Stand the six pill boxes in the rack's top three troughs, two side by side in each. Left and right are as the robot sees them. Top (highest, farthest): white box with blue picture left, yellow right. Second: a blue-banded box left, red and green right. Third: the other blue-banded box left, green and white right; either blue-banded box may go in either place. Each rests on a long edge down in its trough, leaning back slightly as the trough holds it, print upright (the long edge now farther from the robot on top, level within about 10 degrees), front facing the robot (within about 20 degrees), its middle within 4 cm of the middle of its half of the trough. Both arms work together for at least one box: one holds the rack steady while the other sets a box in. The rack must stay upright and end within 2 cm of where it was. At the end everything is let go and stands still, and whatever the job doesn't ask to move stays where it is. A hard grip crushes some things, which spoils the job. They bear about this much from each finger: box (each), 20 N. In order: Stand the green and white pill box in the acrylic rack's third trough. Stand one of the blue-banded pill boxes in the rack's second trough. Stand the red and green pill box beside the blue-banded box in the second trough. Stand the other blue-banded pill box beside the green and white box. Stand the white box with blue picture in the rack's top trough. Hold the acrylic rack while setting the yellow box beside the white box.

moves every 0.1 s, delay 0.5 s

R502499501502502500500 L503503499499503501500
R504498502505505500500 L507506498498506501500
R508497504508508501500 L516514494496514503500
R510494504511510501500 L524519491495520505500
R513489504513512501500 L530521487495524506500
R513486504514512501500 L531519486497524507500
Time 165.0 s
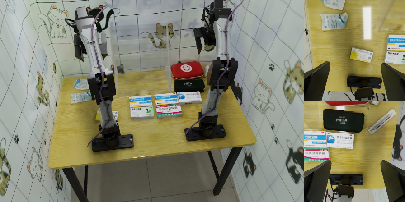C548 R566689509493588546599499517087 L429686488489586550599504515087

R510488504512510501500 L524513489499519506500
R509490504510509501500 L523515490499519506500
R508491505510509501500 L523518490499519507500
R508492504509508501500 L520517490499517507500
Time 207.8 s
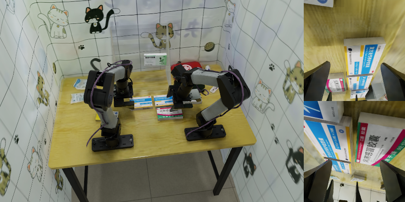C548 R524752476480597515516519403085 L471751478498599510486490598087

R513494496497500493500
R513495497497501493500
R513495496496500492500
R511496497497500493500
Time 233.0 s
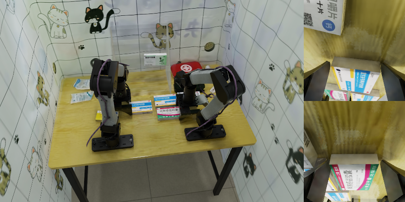C548 R536762469499600500512500401087 L468762475501599488487512598087

L500501506507499502500
L499500507506499502500
L499500506505498502500
L498500506504498502500
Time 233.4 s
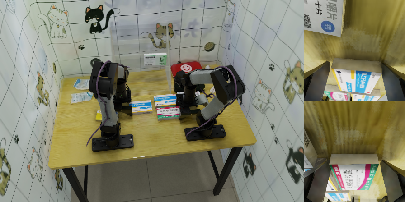C548 R536762469499600500512500401087 L469763475502600492487508599087

L498500505503498502500
L498499505502499502500
L498499504502499502500
L498499503
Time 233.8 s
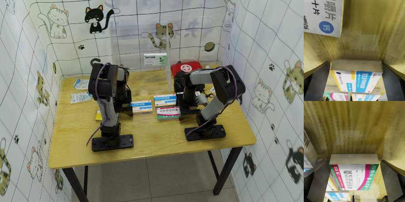C548 R536762469499600500512500401087 L469763475502600496488504599087

L497499503
L497500502
L498500501
hold
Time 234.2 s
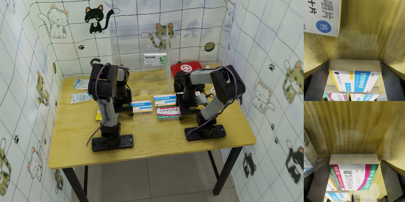C548 R536762469499600500512500401087 L470763475502600498486502599087

hold
hold
hold
L500500500500500500494
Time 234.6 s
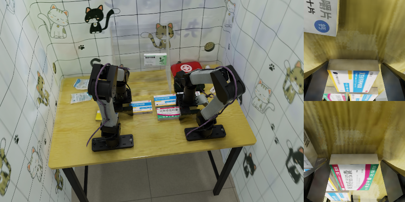C548 R536762469499600500512500401087 L469763476501600499486501599087

L500500500500500500494
L500500500500500500489
L500500500500500500489
L500499500500500500489
L500500500500500500494
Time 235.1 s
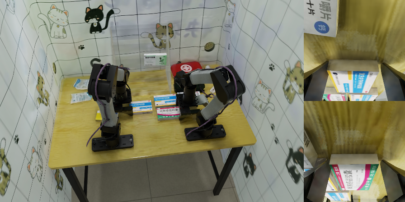C548 R536762469499600500512500401087 L469763476500600499486501599085

L500500500500500500494
L500500500500500500494
L500496500500500500504
L500492500
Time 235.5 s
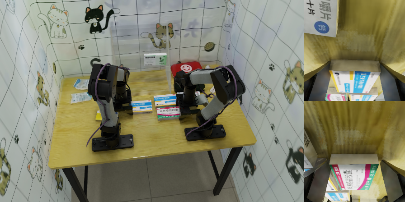C548 R536762469499600500512500401087 L469763476500600499486501599079

L500481500
L500471501501501501500
L499462506505503504500
L498459509509505507500
L497455515512508510500
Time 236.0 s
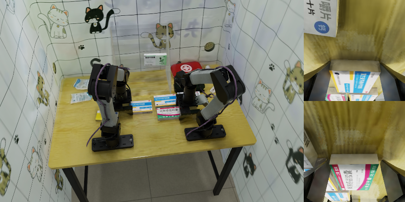C548 R536762469499600500512500401087 L469763476500600500486500599079

L494451521515509512500
L493447528517510514500
L492445531518511515500
L491444532519512516500
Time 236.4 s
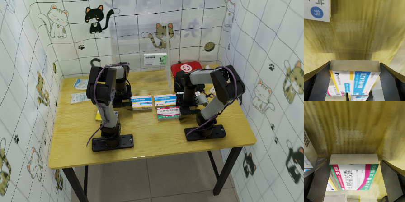C548 R536762469499600500512500401087 L469755479499600507487493599079

L490444534519512516500
L491442535520512517500
L492441537521513517500
L493439538522513517500
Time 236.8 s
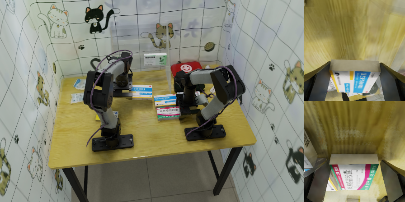C548 R536762469499600500512500401087 L469740488490596525496474596079

L493437541524513516500
L494433545526513516500
L495429548528513516500
L495427550529512516500
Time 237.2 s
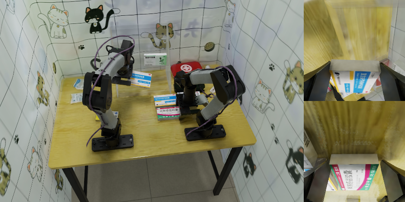C548 R536762469499600500512500401087 L467723498481587545510456589079

L496425551530512515500
L496425552530512515500
L494424554530511515500
L495424555530511516500
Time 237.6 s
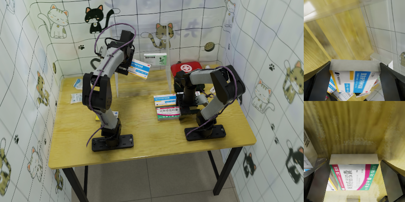C548 R536762469499600500512500401087 L465708507477575562527444578079

L499442543523509512500
L501440541524510511500
L503438540525512511500
L502431545529514512500
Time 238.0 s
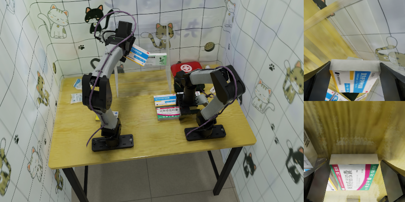C548 R536762469499600500512500401087 L464688520477552582545431557079

L504440539527513511500
L506452532524512510500
L508461524521511508500
L507472519517508505500
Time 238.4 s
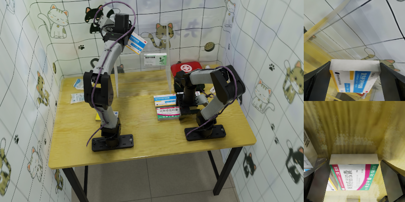C548 R536762469499600500512500401087 L462678528477538590556430544079

L506484516512506504500
L506495514509505503500
L505496513507505502500
L505496512507505502500
